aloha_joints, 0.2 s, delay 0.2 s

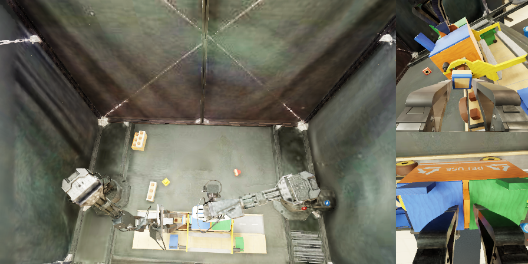R joints 14 15 -10 0 85 105, -114 -45 171, 0 -1 -100, -2 -100 1, 19. L joints -42 6 58 124 60 -129, -123 90 112, 10 -97 -23, -88 2 -47, 30. Camera -224 7 1240, 44 1 -90, 3 -100 0
[-0.729, 0.107, 1.005, 2.167, 1.041, -2.257, 0.56, 0.245, 0.266, -0.183, 0.002, 1.482, 1.839, 0.35]

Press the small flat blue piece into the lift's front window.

[-0.729, 0.097, 1.012, 2.180, 1.045, -2.274, 0.00, 0.245, 0.255, -0.223, -0.001, 1.510, 1.839, 0.37]
